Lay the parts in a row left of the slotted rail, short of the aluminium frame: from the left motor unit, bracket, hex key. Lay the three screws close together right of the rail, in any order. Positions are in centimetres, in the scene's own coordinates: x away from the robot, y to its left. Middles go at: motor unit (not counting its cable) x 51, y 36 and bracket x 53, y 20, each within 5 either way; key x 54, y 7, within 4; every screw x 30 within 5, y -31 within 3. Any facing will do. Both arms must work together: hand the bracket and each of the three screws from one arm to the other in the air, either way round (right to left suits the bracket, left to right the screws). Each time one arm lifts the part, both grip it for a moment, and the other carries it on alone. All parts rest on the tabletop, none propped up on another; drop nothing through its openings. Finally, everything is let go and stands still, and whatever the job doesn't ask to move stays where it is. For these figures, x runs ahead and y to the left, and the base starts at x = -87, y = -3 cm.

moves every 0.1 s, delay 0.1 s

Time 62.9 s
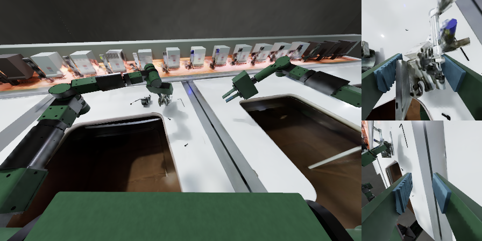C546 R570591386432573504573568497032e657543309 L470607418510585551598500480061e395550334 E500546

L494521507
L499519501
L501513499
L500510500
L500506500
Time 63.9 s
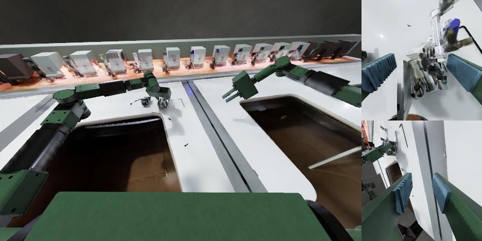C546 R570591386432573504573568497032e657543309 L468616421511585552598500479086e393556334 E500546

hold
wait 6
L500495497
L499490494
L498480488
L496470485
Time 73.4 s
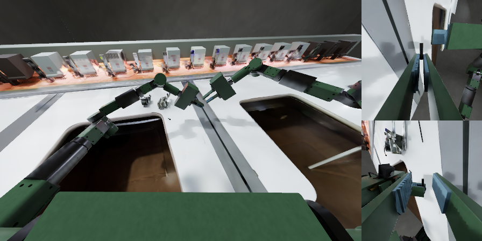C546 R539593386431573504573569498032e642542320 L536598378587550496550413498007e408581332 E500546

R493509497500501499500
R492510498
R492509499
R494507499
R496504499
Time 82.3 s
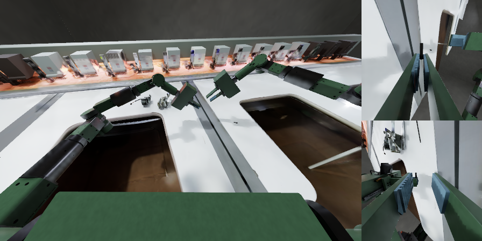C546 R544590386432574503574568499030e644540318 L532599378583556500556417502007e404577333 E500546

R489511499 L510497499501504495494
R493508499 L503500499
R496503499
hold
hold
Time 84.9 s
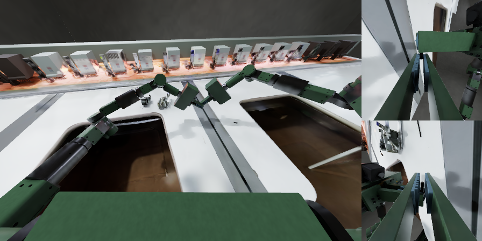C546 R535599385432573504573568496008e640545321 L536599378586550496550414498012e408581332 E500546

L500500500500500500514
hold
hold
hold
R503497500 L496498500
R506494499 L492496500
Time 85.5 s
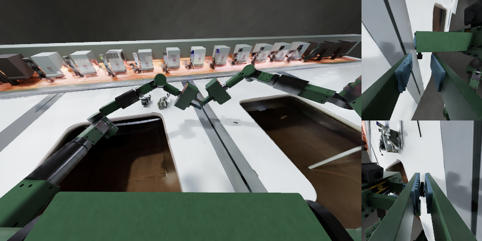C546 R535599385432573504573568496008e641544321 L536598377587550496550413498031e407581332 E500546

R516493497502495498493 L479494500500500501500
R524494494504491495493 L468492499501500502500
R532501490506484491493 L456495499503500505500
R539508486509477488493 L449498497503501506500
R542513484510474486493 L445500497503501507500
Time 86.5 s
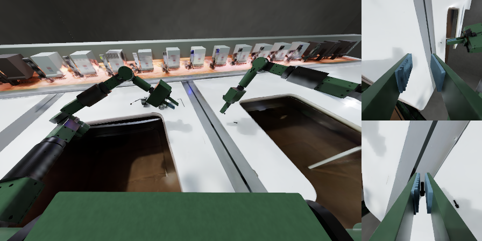C546 R569607372468594489569531565008e646536316 L491596374576565499565424489031e374576327 E500546

R543515484511473485493 L443500496503500507500
R543515484510474486493 L443500496504501507500
R534519487508480488493 L443501496504501508500
R525523491506485491493 L444500496504500508500
R514525495503491495493 L444500496504500507500
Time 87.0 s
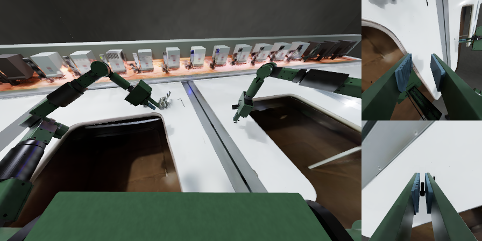C546 R589616364497600498537503593008e652532310 L462596372566575503574435483031e356573319 E500546

R506525498501497498493 L443500495503501507500
R501520500 L443501495503501507500
R500515499 L444500496504500507500
R500509499 L447500496504500507500
R500505500 L450500496503501507500
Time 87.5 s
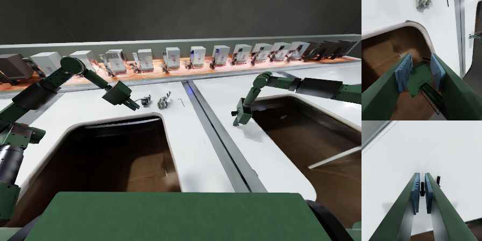C546 R592626363500600501531499595008e654535310 L436597370557582507581445479031e343570309 E500546

L464500497502500505500
L476500498501500503500
R500500500500500500514 L489500499
R500500500500500500511 L497500499
hold
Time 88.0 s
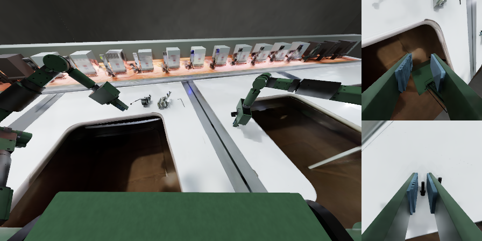C546 R592627363500600500531500595017e654536310 L419597369550586509585453476031e336569303 E500546

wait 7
R500494500
R500489500
R499479500500501501500
R499470501
R495462506497508504500
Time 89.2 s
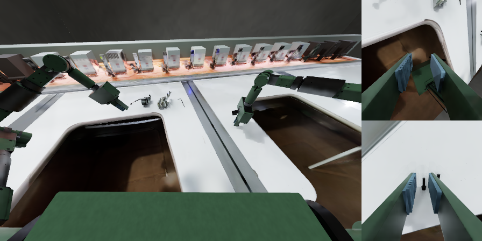C546 R592622362500600500532500595019e654534310 L419597369550586509585453476031e336569303 E500546

R491459509495515508500
R486457513492521512511
R483455516490526514511
R482455518490527515500
R481455518490527515500
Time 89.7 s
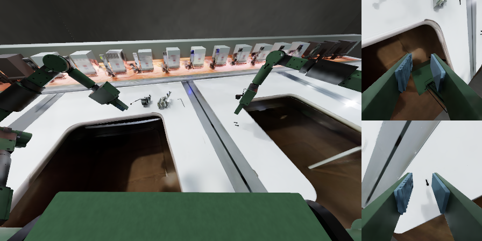C546 R586600369479597491561521576030e652530310 L419597369550586509585453476031e336569303 E500546

R481455518490528515500
R481455518490527515500
R482455518490527515500
R482455519490527515500
R484457518490526515500
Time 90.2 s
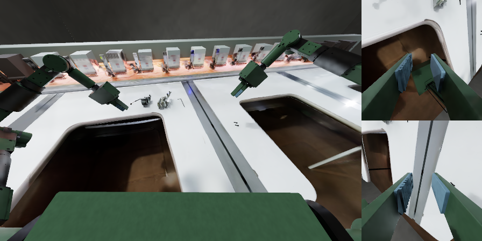C546 R576576378448585492580552531030e650528311 L419597369550586509585453476031e336569303 E500546

R485459517491525514500
R488470512494518510500
R493480508496511506500
R497491503498505503500
R499497500
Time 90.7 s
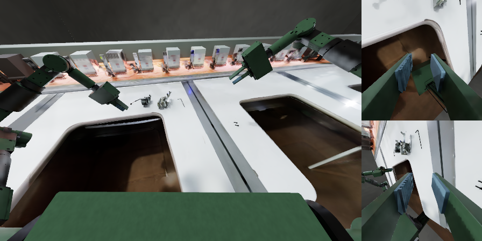C546 R570560385432573503573568497030e651527309 L419597369550586509585453476031e336569303 E500546

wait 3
B496498500
B492495500
B488492500
B486490500
B485489500
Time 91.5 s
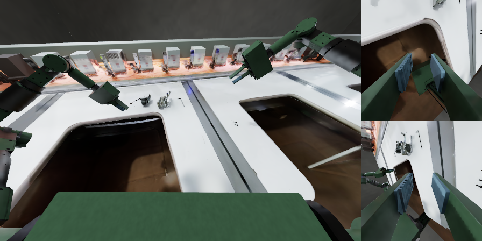C546 R570560385432573504573568497030e652527309 L419597368550586509585453476031e336569302 E500546

B485489500
B484489500
B484489500
B484489500
B484488500
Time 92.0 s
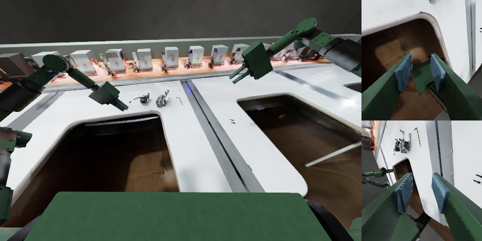C546 R569560386432573502573568498030e652527312 L418597367550586510585453478031e337568299 E500546

B484488500
B484488500
B484489500
B485489500
B485489500
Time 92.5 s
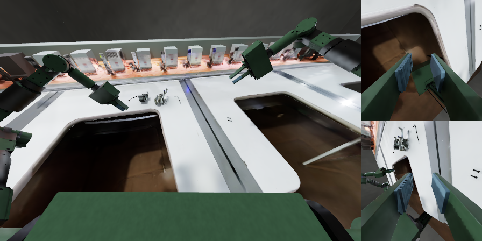C546 R570561385432573503573568497030e651528309 L418598368550586509585453476031e335570302 E500546

B485489500
B484489500
B484489500
B484488500
B484488500
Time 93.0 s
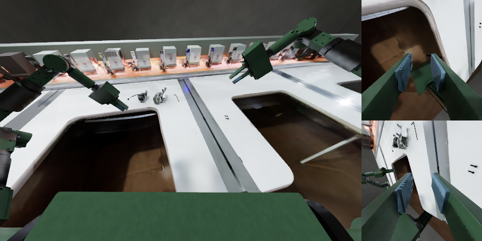C545 R569560385432573503573568497030e651527309 L418597368550586509585453477031e335569302 E500546

B485488500
B484489500
B484489500
B484489500
B484489500
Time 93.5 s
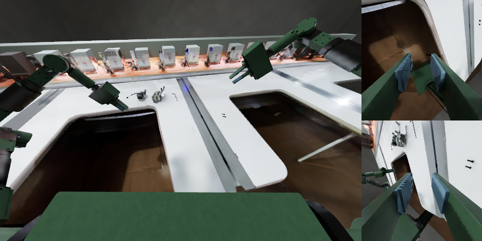C546 R571563385432573503573568497030e652530309 L420600368550586509585453477031e337572302 E500546

B489491500
B493494500
hold
hold
hold
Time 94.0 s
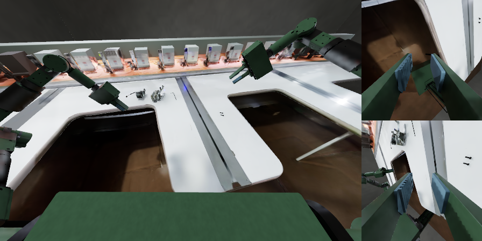C546 R570557386432573503573568497030e651524310 L418594369550586509585453477031e336566303 E500546

hold
L500503503e500502500
L500514509501498500500e502509500
L498528516501496500500e504519500
L496545521501496500500e506529500
L494561524501495501500e509537498
L491576524500494502500e511544494
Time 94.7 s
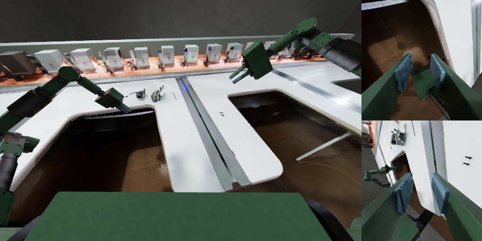C546 R570557386432573503573568497030e651524310 L417608377549586514586454480031e338575302 E500546

L487590520500494503500e512551490
L483604513500494504500e513557483
L479616502499494506500e515560475
L475625486498495508500e516561467
L472630470498496510500e516560459
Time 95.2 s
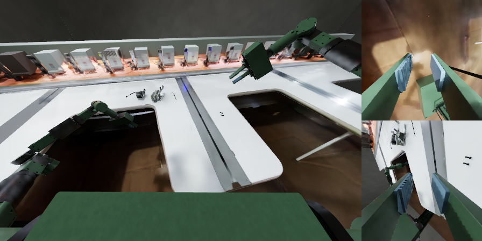C546 R570557386432573503573568497030e651524310 L407659384540589520592462489031e344602293 E500546

L469633453497497511500e516557451
L468631436496500512500e517552445
L467624420495502512500e517546440
L469612407494504512500e517539437
L471600399493505512500e516531437
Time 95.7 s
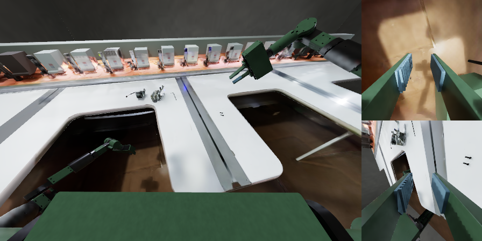C546 R570557386432573503573568497030e651524310 L390725355519597516598482491031e353629267 E500546

L474586396493506511500e516524439
L478570399493507509500e514517443
L482555407493507508500e512511451
L487541422494507506500e510507460
L491527441496505504500e507504470
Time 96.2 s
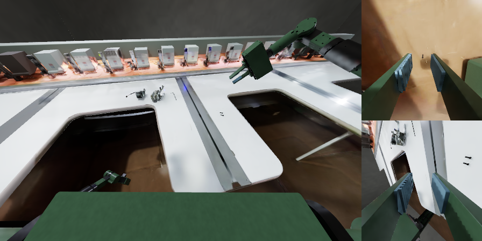C546 R569557386432573503573568497030e651524310 L377763305503600503598498480031e360639239 E500546

L496515465497503502500e504501482
L499505487e502501494
hold
hold
hold
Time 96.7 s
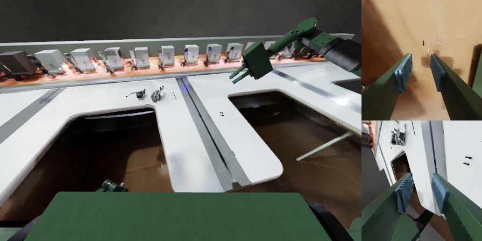C546 R569557386432573503573568497030e651524310 L375769293500600499597500476031e361640232 E500546

hold
R500507500e499507500 L500507500e500507499
R500514500e499514500 L500514499e500514499
R500518500e500518500 L500518500e500517499
R500518500e500518500 L500518500e500517500
R500518500e498518500 L500517500e497519497
R500519500e498519500 L500518500e497521497
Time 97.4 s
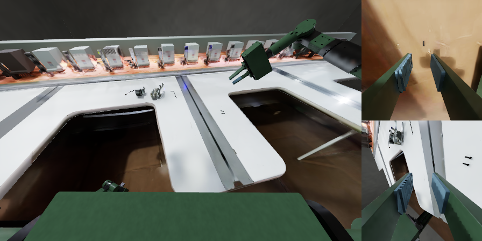C546 R569562384432573504573568497030e650529308 L374774293500600499597500475031e360645232 E500546

R500518500e499518500 L499518500e499519499
R500518500e499518500 L499519500e500518499
R500518500e499518500 L500518500e500518500
R500518501e500518500 L500518500e500517499
R500518500e498517500 L501517501e498519498
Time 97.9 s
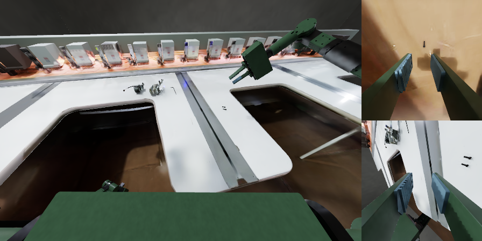C546 R571561383432573503573568498030e653529307 L377774288500600499597500476031e364645228 E500546

R500519500e499519500 L501518500e497521498
R500518500e499518500 L500518499e499519498
R500518500e500518500 L499518500e500518499
R500518500e500518500 L500518500e500517500
R500518500e500518500 L500518500e500517500
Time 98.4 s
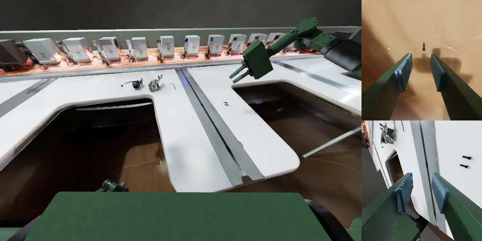C546 R564557386431573503573569497030e646525310 L370770293500600500597500476031e357642231 E500546

R500518500e498518500 L500517500e497519498
R500518500e498519500 L500518500e497521498
R500518500e499518500 L499518500e499519498
R500512500e500511500 L500512500e500512499
R500506500e500506500 L500506500e500506500
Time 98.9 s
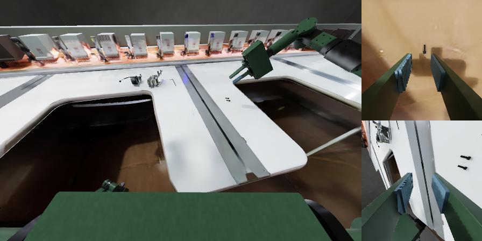C546 R569561383432573504573568497030e651528307 L375773291500600500597500476031e361644229 E500546

R500503500e500503500 L500503500e499503499
R500503500e499503500 L500503500e499503499
R500503500e499503500 L500503500e498504498
R500503500e499503500 L501503500e498505498
R500503500e498503500 L500503500e497505497
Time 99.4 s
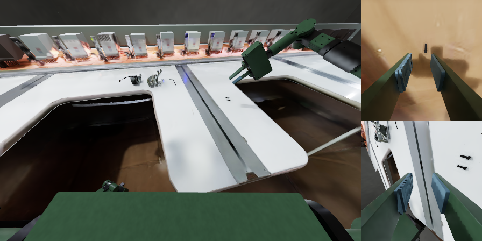C546 R569561383432573503573568497030e651528307 L374773290500600499597500476031e362645229 E500546

R501503500e498503500 L500503501e496506497
R500503500e498503500 L500503501e495507497
R500504500e499504500 L499504499e498505498
R500502500e499503500 L500502499e499502499
R500503500e499503500 L500502500e499503499
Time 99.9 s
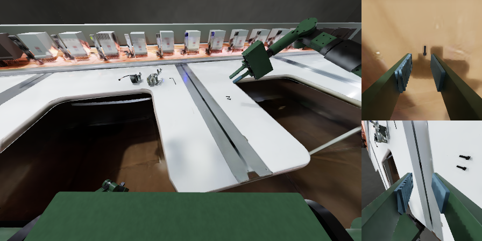C546 R569564383432573505573569496030e650531306 L374776292500600500597500475031e359648231 E500546

R500503500e499503500 L500503500e499504499
R500503500e498503500 L500503500e498504498
R500503500e498503500 L500503500e498505498
R500503501e498503500 L500503501e497506497
R500503501e498503500 L500503501e496506497
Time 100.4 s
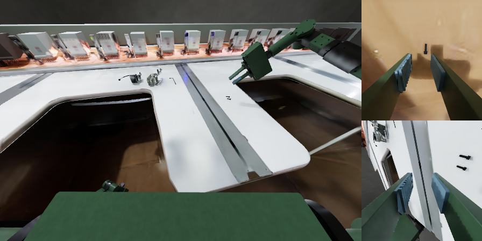C546 R569565383432573504573568497030e650532306 L373777292500600499597500474031e360648231 E500546

R500503500e499503500 L500503500e498504498
Re500501500 Le499500499
Re500500500 Le499500499
Re500500500 Le500500499
Re500500500 Le500500499
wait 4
L501503498
L501507497
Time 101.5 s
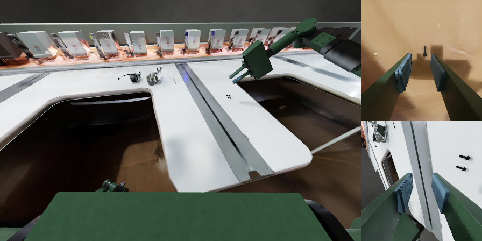C546 R571563384432573503573569497030e652531308 L377775291500600500597500476031e363647229 E500546

L502512494
L504515493
L504512494501500500500
L503509496
L501505499
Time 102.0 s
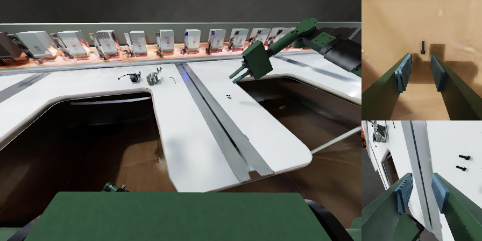C546 R571563384432573503573569497030e652531308 L378781288500600500597500476031e366649230 E500546

hold
hold
hold
L501502501
L502503502
L502504502
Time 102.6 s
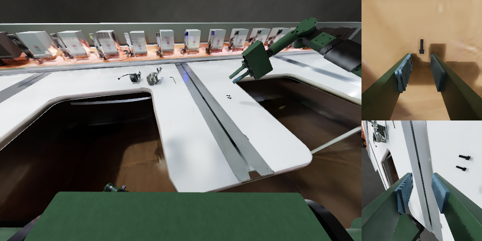C546 R571563384432573503573569497030e652531308 L378782287500600500597500476031e367649230 E500546

L502504503
L501503502
L501503501
L500504500
L500504501
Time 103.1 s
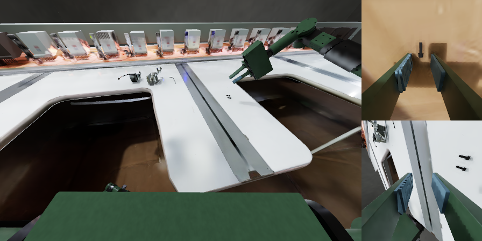C546 R571563384432573503573569497030e652531308 L378784288500600500597500476031e369650231 E500546

L500504501
L501504500
L500504500
L500504500
L500504501
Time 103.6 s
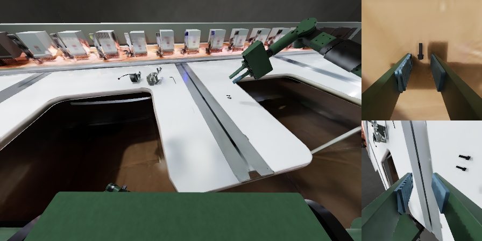C546 R571563384432573503573569497030e652531308 L378786288500600500597500476031e370650232 E500546

L500500500
L500500500
hold
L500499500
hold
hold
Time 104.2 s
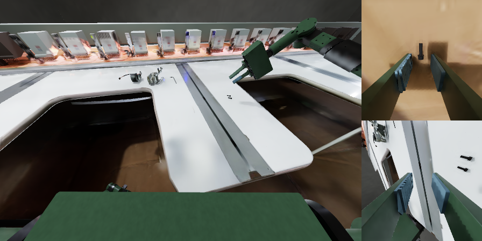C546 R571563384432573503573569497030e652531308 L379786288500600501597500476031e370651233 E500546

hold
hold
L500500500500500500469
L500500500500500500469
L500500500500500500485
L500500500500500500494
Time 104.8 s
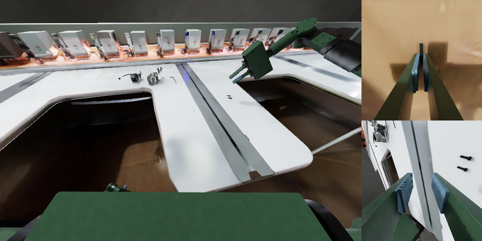C546 R571563384432573503573569497030e652530308 L379786288500600501597500476007e370650233 E500546

L500500500500500500494
L500500500500500500494
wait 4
R500493500e500493500 L501494500e500494501
R501486500e500486500 L500487500e500487501
R500482500e500482500 L500482500e500482500
R500482500e500482500 L500482500e500482500
R500482500e500482500 L500482500e500482500
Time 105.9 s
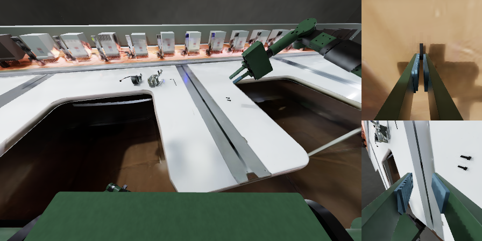C546 R569560383432573503573568497030e651527307 L377782288500600501597500476007e368647233 E500546

R500482500e500482500 L499482501e500482500
R500482500e500482500 L500482500e500482500
R500482500e500482500 L500482500e500482500
R500482500e500482500 L500482500e500482500
R500482500e500482500 L500482500e500482500
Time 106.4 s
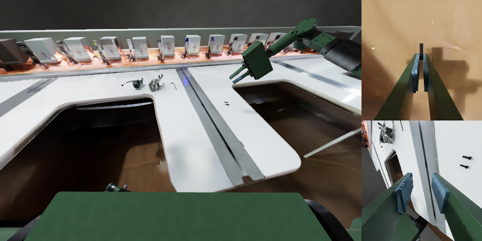C546 R569560387432573503573568497030e651526311 L377782292500600501597500476007e368646237 E500546

R500482500e500482500 L500482500e500482500
R500482500e500482500 L500482500e500482500
R500482500e500482500 L500482500e500482500
R500482500e500482500 L500482500e500482500
R500482500e500482500 L500482500e500482500
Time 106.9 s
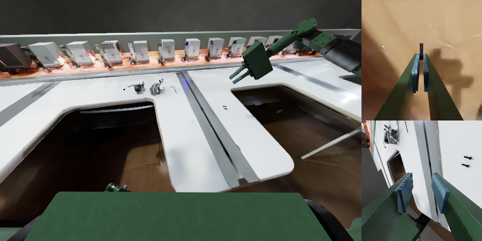C546 R569563380432573503573568497030e651530304 L377785285500600501597500476007e368650229 E500546

R500482500e500482500 L500482500e500482500
R500482500e500482500 L500482500e500482500
R500482500e500482500 L500482500e500482500
R500482500e500482500 L500482500e500482500
R500482500e500482500 L500482500e500482500
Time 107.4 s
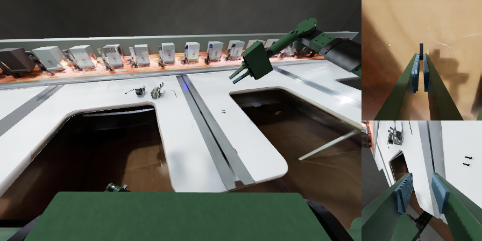C546 R569561384432573504573568496030e650528308 L376783291500600501597500475007e367648235 E500546

R500482500e500482500 L500482500e500482500
R500486500e500486500 L500486500e500486500
R500493500e500493500 L500493500e500493500
Re501499500 Le502497501
Re501500500 Le503498502
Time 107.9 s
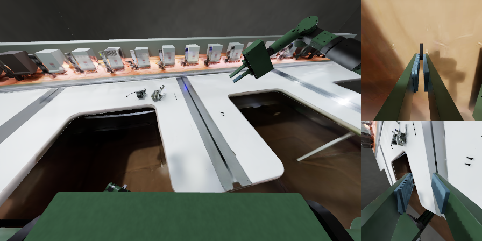C546 R569555386431573504573569497030e651523310 L378778291501600501597500476007e368644235 E500546

Re501499500 Le502498502
Re501499500 Le502498503
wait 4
L502496508500499500494e499499504
L506487530502496498494e498499515
L512474559504493495494e495497528
L519458585505490493494e492494542
